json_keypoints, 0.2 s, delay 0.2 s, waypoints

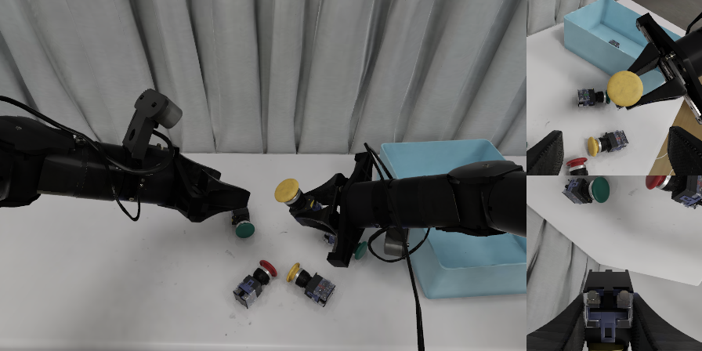R 364 -72 185, 44 72 -53, -90 34 -28, 26. L 338 40 254, 35 -80 -49, -81 -52 28, 69. Camera -2 -7 569, 75 0 -66, -1 -100 -1
{"right": {"points": [311.0, -158.6, 248.7, 384.5, -79.6, 191.5, 343.5, -63.9, 178.7]}, "left": {"points": [296.9, 135.8, 313.2, 302.6, 16.8, 266.4, 374.2, 63.2, 241.5]}}

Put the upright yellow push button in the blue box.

{"right": {"points": [315.9, -208.6, 255.0, 388.3, -135.3, 191.1, 358.4, -128.4, 174.6]}, "left": {"points": [290.7, 154.9, 318.0, 292.3, 35.8, 270.9, 364.8, 81.4, 243.7]}}
